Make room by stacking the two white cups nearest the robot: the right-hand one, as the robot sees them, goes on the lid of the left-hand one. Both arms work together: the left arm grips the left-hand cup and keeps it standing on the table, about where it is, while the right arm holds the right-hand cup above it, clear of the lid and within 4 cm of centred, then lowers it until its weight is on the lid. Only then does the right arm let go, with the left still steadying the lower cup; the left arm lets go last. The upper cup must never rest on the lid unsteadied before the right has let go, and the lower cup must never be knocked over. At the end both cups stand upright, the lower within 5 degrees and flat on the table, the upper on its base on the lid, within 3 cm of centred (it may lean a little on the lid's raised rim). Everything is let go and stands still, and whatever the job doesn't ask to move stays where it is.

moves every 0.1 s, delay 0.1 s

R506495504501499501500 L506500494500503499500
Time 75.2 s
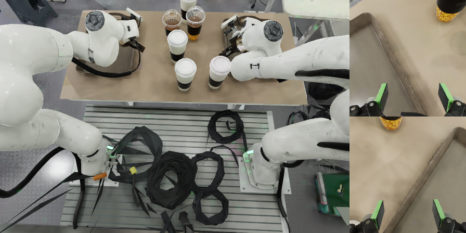C569 R566707417483585549581484556083e610596293 L453706424518586547584511447083e404597301

R513490508501498502500 L512499488499506497500
R523482513502496504500 L519498482499510494500
R526478514503495505500 L521498479499513493500
R533474513504493506500 L522500479499515491500
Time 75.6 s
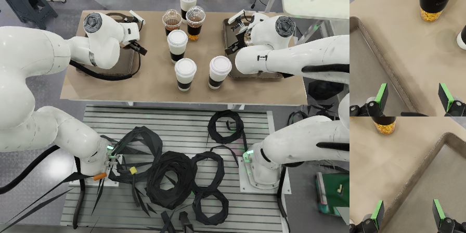C569 R573702421478583551580485559083e616597292 L459706418527586543578506438083e400597300

R537473511504492507500 L521499481499515490500
R542471502504489510500 L518500483501515490500
R543471494504486511500 L517500484502515489500
R537479473504482514500 L516501485502515488500
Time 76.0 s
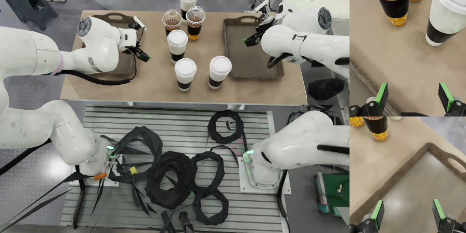C569 R589690423463576553573489568083e634602284 L467706410547581535563497422083e386599304

R532487458504480514500 L516501486502516487500
R514503445503479514500 L519502485504516486500
R503513441502480512500 L520504483505516485500
R485525446501479511500 L523506480506516485500
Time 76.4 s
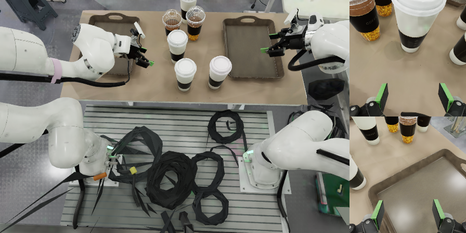C569 R599687404434563541551498586083e655617265 L475707403568569524541490409083e366608315

R477529452501480511500 L524506480506516484500
R464534466500480511500 L529508476507515484500
R456535476501480511500 L531510473507515484500e464563544
R457530489502483510500 L532510472507513486500e476560541
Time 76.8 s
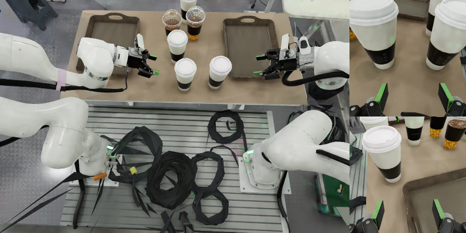C569 R586700385416550518523502597083e665628263 L486710392586550510516492402083e347629331

R463525497502487509500 L530510476506511488500
R473517499502491507500e516506545 L525508480505507491500
R478514498501493506500e511506536 L520508484504505493500
R487509499501496503500 L511504490502503496500
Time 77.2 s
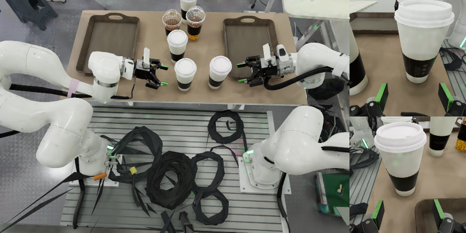C569 R571709383408540503504501600083e676632283 L497714382594535500500498400083e342651346

R492506499501497502500 L507503494501502497500
R497501500 L503501499
hold
hold
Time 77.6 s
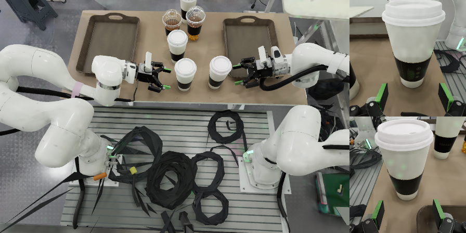C569 R568711382407538500500500600083e678633289 L500715379595531498498499400083e341657349

hold
hold
R492502498 L510502499
R483504496 L520504498
R473506496 L530508499
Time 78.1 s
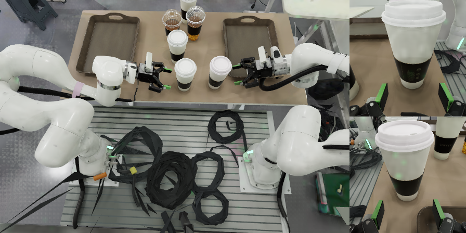C569 R566711382407537500500500600083e678633290 L502715379595531498498500400083e343659352

R471507499 L532509501
R472507501 L527508502
R472507501 L522506501
R475505500 L515504501
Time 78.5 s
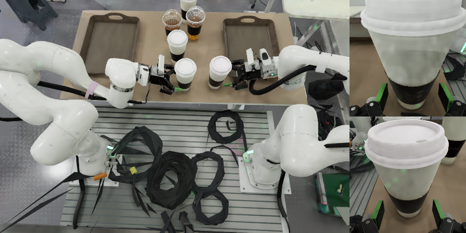C569 R555714381407537500500500600083e680636301 L514718378595531497498500400083e353667365

R478505500 L512503501
R485504501 L507502501500500500463
R489503501 L504501501500500500463
R494502501500501501463 L501501501500500500465
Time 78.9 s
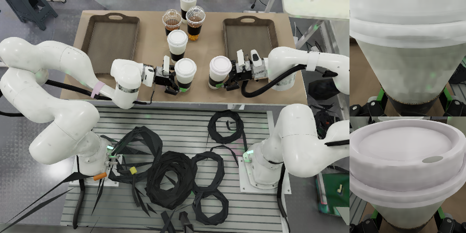C569 R546716381407537500500500600083e680639310 L518719378595531497497500400076e358670369

R496501501500501500463 L500500500500500500474
R498501500500500500465e498498502 L499501500500500500476
R499501500500500500473 L499501500500500500477
R500501500500500500474 L499501500500500500477
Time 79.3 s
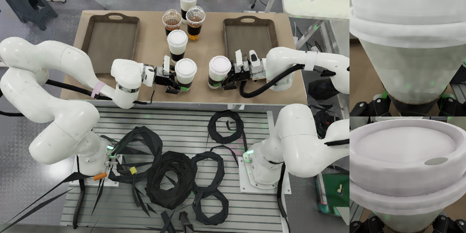C569 R545716381407537500500500600071e680640312 L519719378595531497497500400069e358670369

R500501500500500499474
R500501500500500499474
R500492500
R500484500
R498468499
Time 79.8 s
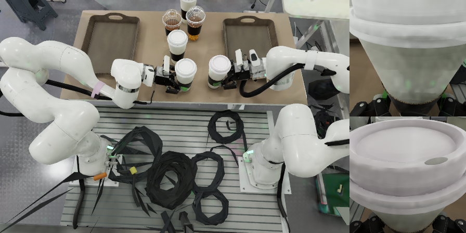C569 R545714382407537500500500600071e680638311 L518719378595531497497500400069e358670369

R497459498
R494450498
R493447499
R488445499
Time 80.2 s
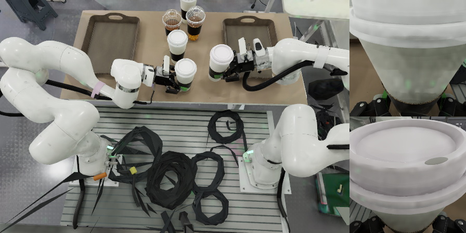C569 R543696382407537500500500600071e678634302 L518719378595531497497500400069e358670369

R486444499
R479448498
R474451498
R460465496
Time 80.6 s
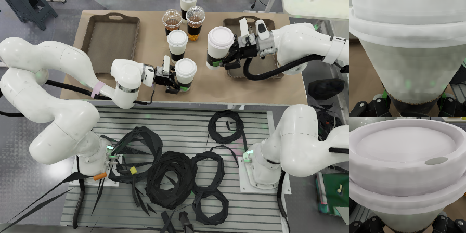C569 R536673381407537500500500600071e675629299 L518719378595531497497500400069e358670369

R450477496
R450495495
R457502496
R471508497
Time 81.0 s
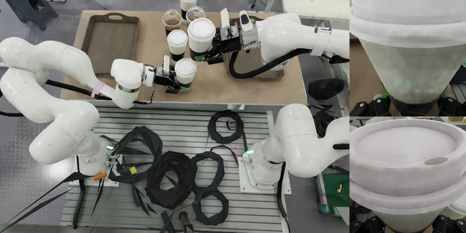C569 R517665379407537500500500600071e668623312 L518719378595531497497500400069e358670369

R477508498
R486506500
R492504500
R497501501
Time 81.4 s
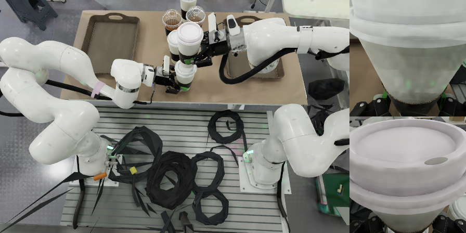C569 R509668378407537500500501600071e664622322 L518719378595531497497500400069e358670369

hold
hold
hold
hold
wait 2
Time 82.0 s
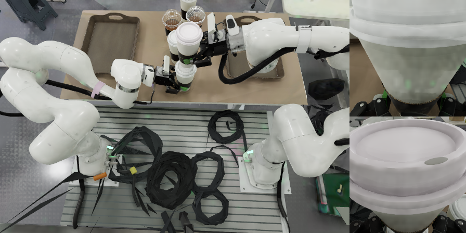C569 R508668379407537500500500600071e663622323 L518719378595531497497500400069e358670369

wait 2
R500503499
R499506499
R499507499
R499506499
R500505499
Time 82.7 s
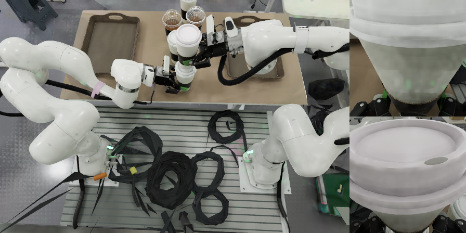C569 R508670379407538500501500600071e663622325 L518719378595531497497500400069e358670369

R501505498
R501506499
R500506499
R500504499
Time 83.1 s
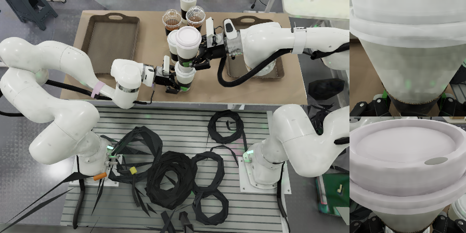C569 R508673378407538500501500600071e663623326 L518719378595531497497500400069e358670369

R500502499
R501503499
R501503499
R501503499
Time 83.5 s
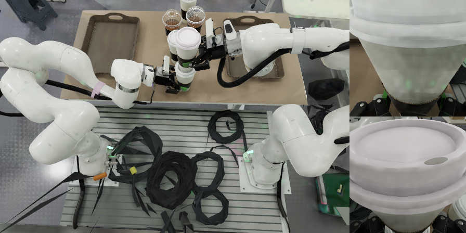C569 R508673379407537500500500600071e663624327 L518719378595531497497500400069e358670369

R501503499
R501503499
R501503499
R501503499
R501503499
R501503499
R501501499500500500514
R501500499500500500512
R502500499500500500512
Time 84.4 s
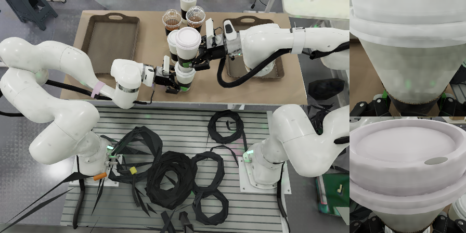C569 R508674378407537500500500600073e663624327 L518719378595531497498500400069e358670369

R503499499500500500507
R510496500
R516494499
R525492499
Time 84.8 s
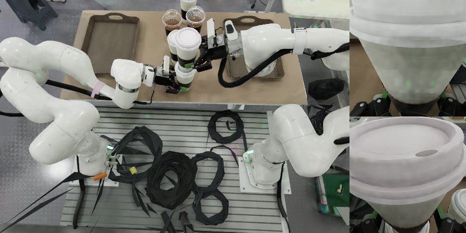C569 R510673379407537501501500600083e665624325 L518719378595531497497500400069e358670369

R529492498
R530492498 L500501500500500500515
R529492498 L500501500500500500515
R523494498 L499500500500500500515
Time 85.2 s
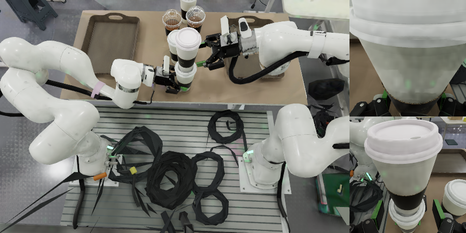C569 R521671379407537501501500600083e671625311 L518720378595531497498500400072e358670369

R518495498 L498496500500500500508
R511497498 L489493500
R507497498 L481492499
R504499498 L470489499
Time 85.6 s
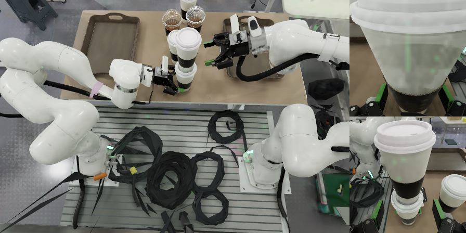C569 R528669379407537500501500600083e673627303 L515720379595532498498500400083e355668366

R502499498 L465488498
R501499498 L467489498
R501499498e498496495 L472490498
R501499498e497496494 L484493499
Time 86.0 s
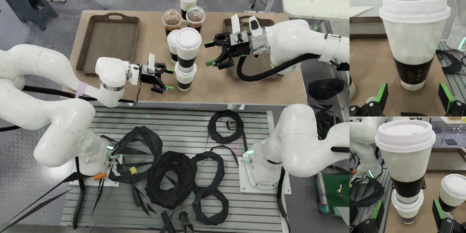C569 R528669378407537500500500600083e673627302 L502716379595531498498500400083e343660353

L491495499
L499497499
L501498499
L501498499
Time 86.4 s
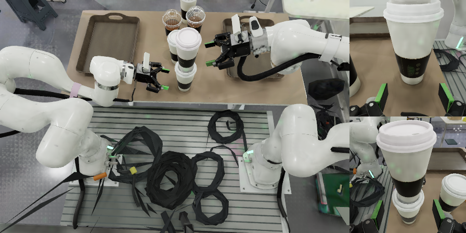C569 R528669378407537500501500600083e673626301 L498715379595531498498500400083e340656347

L501498499
L501498500
L501498500
L501498500
L501498500
L501498500
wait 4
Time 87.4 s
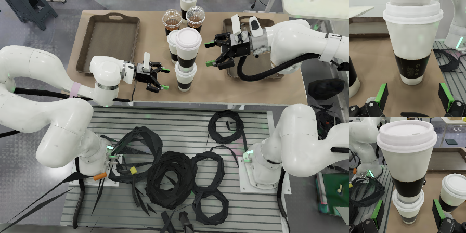C569 R528669378407537500500500600083e673626301 L498715379595532498498499400083e340656347

hold
hold
hold
hold
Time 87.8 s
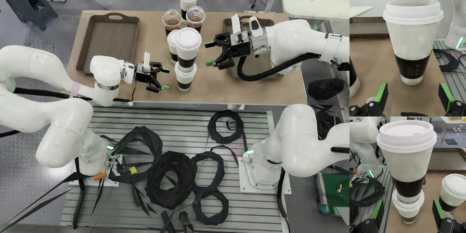C569 R528669378407537500500500600083e673626301 L498715379595532497498499400083e340656347

hold
hold
hold
hold
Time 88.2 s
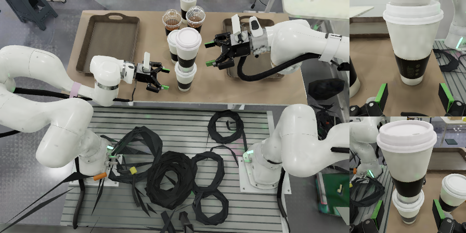C569 R528669378407537500500500600083e673626301 L498715379595532497498499400083e340656347

hold
hold
hold
hold
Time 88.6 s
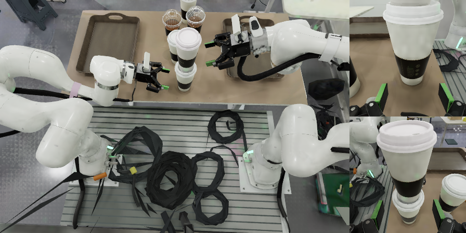C569 R528669378407537500500500600083e673626301 L498715379595532497498499400083e340656347

done
